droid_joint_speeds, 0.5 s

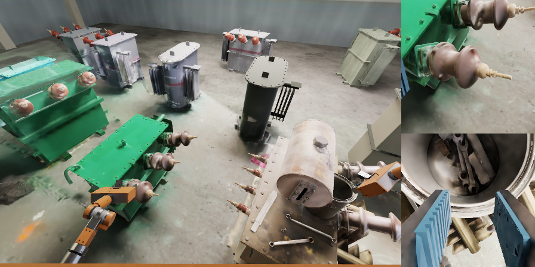R joints 123 -38 -93 -62 52 89 -52, 460 -696 265, 24 4 -97, 52 -85 9, 28. L joints -80 -87 103 -100 14 45 -20, 522 387 163, 73 0 -69, 1 -100 0, 88. Torso joints 490. Base. Camera 59 1 969, 73 0 -68, 0 -100 0

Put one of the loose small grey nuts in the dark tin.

[-0.51, 0.29, 0.07, -0.84, 0.25, -0.08, 0.98, 0.69, 0.00, 0.00, 0.00, 0.00, 0.00, 0.00, 0.00, 0.00, 0.000, 0.000, 0.000, 0.000]
